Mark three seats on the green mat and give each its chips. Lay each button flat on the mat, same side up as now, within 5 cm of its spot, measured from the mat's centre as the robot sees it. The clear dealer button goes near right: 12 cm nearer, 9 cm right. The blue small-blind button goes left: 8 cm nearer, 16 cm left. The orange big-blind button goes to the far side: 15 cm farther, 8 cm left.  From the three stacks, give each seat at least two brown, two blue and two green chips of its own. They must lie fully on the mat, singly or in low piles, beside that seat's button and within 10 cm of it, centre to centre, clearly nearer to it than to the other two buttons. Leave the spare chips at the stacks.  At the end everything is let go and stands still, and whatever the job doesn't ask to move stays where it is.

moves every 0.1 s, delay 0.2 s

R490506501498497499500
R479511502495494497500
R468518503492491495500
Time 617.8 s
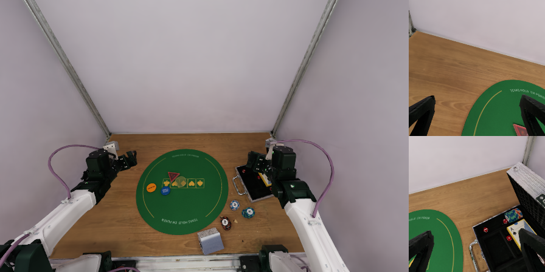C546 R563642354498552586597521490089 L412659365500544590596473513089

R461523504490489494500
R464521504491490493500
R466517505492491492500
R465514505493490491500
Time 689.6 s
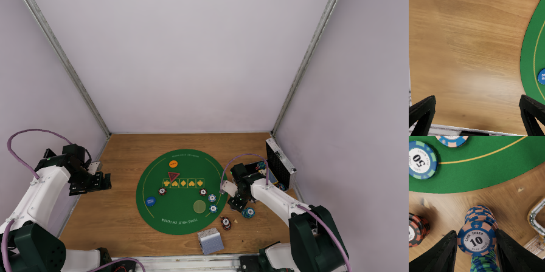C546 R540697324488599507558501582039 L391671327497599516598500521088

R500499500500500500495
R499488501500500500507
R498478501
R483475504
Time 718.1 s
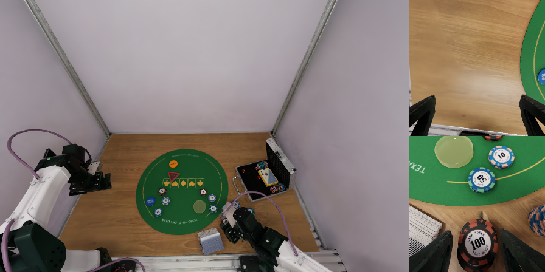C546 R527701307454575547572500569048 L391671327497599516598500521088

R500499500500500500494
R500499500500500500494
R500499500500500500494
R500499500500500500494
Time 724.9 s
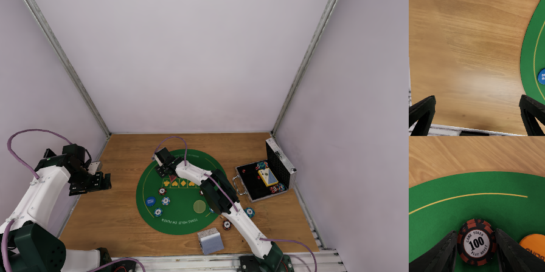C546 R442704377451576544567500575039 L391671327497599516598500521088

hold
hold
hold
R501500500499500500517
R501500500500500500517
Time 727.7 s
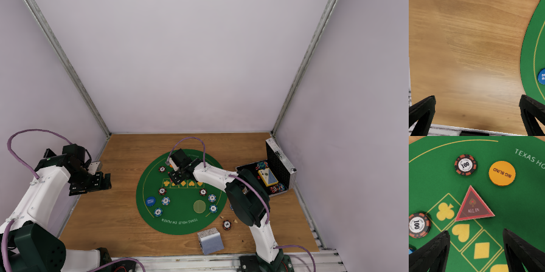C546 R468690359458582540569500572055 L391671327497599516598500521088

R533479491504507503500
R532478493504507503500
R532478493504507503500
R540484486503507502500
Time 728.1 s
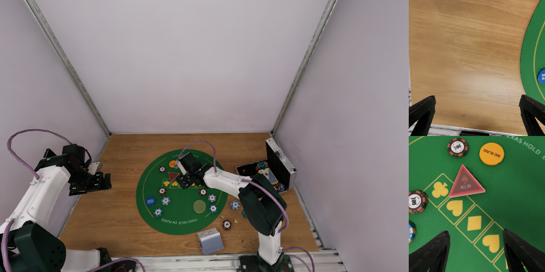C546 R479689354459582541572501570055 L391671327497599516598500521088

R534484490503507502500
R533482491504506503505
R533483490504506502505
R541487485502507501500
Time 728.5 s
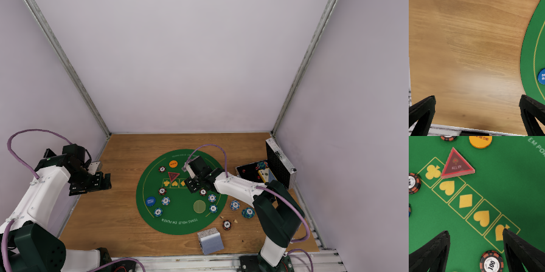C546 R489688349461582542574501567055 L391671327497599516598500521088

R533487489502506501500
R533488488502505501500
R536492485501505500500
R543495479500505500500
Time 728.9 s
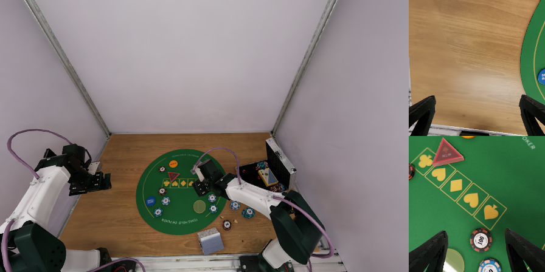C546 R499686345462581545577501564059 L391671327497599516598500521088

R534492485501504500500
R533492483501503500500
R534496481499503499500
R542500475498503498500
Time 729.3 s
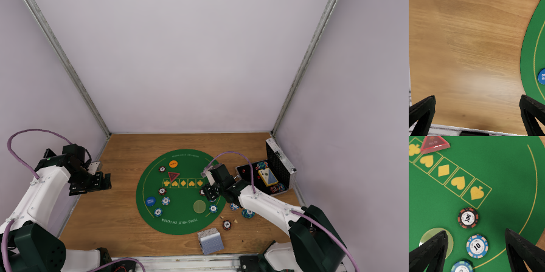C546 R511684340464580548580500560059 L391671327497599516598500521088

R534499480498502498500
R533499479498502498500
R534501477497501498500
R541503472496502498500
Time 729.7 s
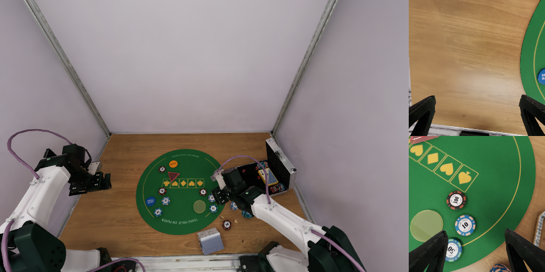C546 R521684336466580550582500557059 L391671327497599516598500521088

R534502476497502498500
R528505477497501498500
R523510478496499498500
R524513479495500498500
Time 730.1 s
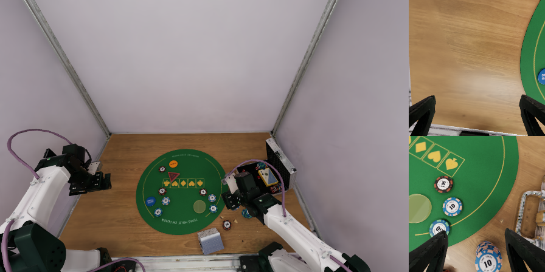C546 R532683331468579552585500553059 L391671327497599516598500521088

R522510482496500499500
R513506486497499499500
R507509489497499499500
R503511491497498499500
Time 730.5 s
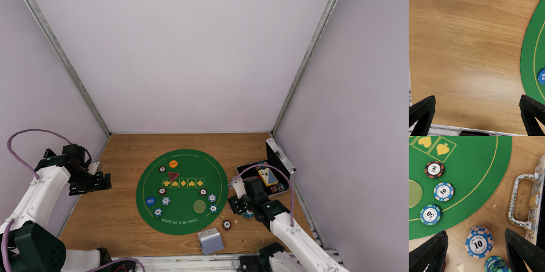C546 R539686327470581551586499552059 L391671327497599516598500521088

R503513493
R502511495
R502509498
R501508500
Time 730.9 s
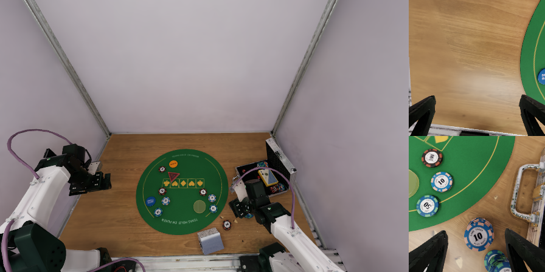C546 R540689325470582548585500553059 L391671327497599516598500521088

R501506501
R501503501
hold
hold
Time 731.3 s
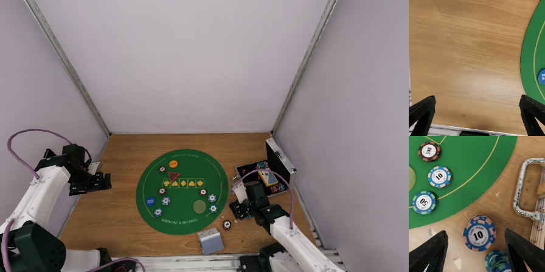C546 R540692324470583548585500553059 L391671327497599516598500521088

hold
hold
hold
hold
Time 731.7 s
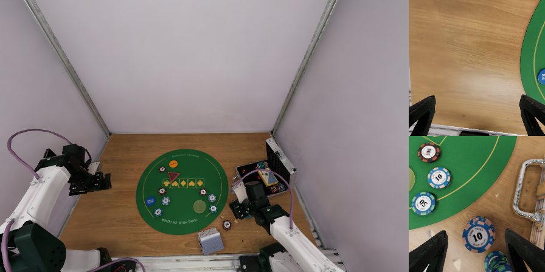C546 R540692325470582548585500553059 L391671327497599516598500521088

hold
hold
R500509501
R501518502
R501520502
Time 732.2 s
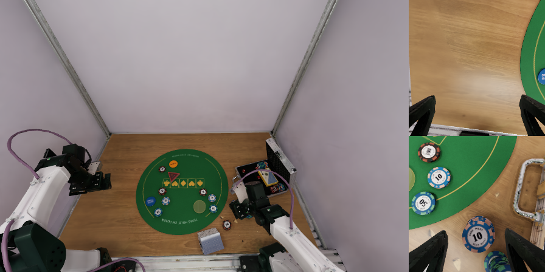C546 R540692325470582548585500553059 L391671327497599516598500521088

R500514504
R498504506503501501500
R498499507504501501500
R499499504
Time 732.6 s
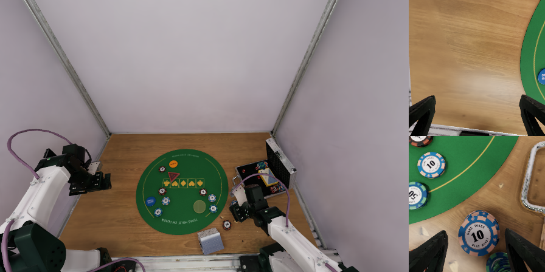C546 R541698324470584546585501553059 L391671327497599516598500521088

R499500503
R499499502
hold
hold
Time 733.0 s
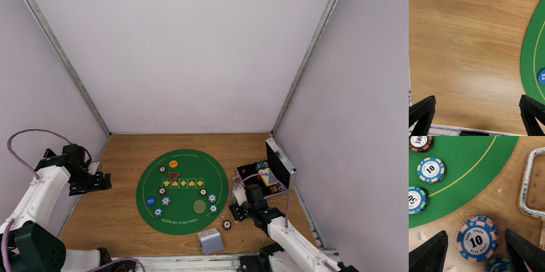C546 R541698325470582548585500553059 L391671327497599516598500521088

hold
R501501501499501500495
R501501501499501500495
R501501501500501500494
R501499501500500500494
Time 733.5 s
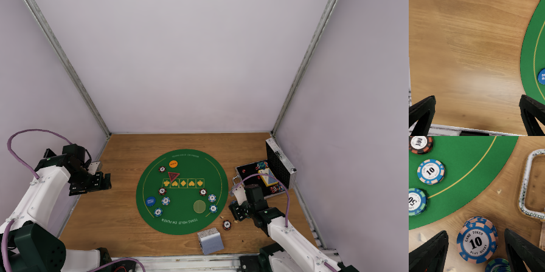C546 R541698325470582548585500553055 L391671327497599516598500521088

R501498501501500500494
R501499501500500500494
R500499500500500500494
R500499500500500500494
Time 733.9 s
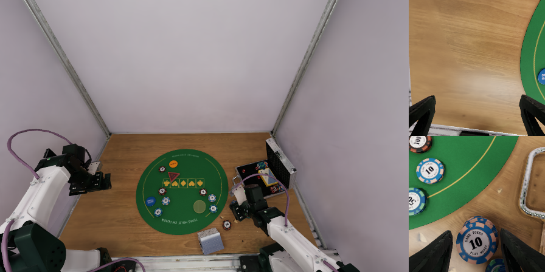C546 R541698325470582548585500552048 L391671327497599516598500521088

R500499500500500500494
R500499500500500500494
R500499500500500500494
R500499500500500500494
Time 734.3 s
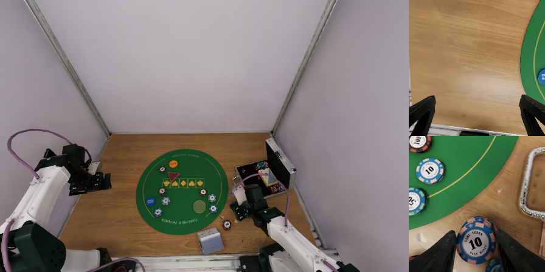C546 R541698325470582548585500552041 L391671327497599516598500521088

R500499500500500500495
R500499500500500500495
R499488501500499500507
R498478502
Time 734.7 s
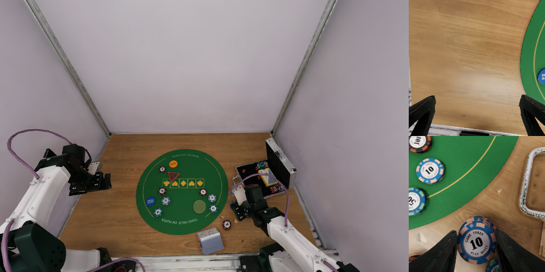C546 R541698325470582548585500552039 L391671327497599516598500521088

R488475513
R478476525
R479486523
R477495526
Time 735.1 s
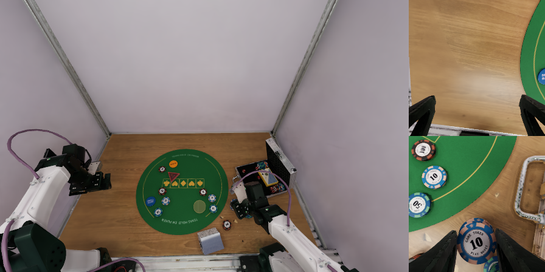C546 R539693327470582549585500553039 L391671327497599516598500521088

R476497531502501500500
R468493541505500501500
R473491537506500502500
R473490538506501502500
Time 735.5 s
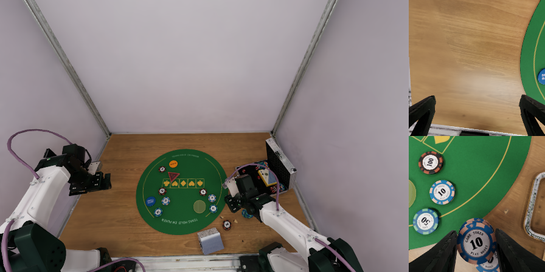C546 R532694332470585543584502555039 L391671327497599516598500521088

R472490538506501502500
R466492543505501502500
R472493535505501502500
R473494535505501502500
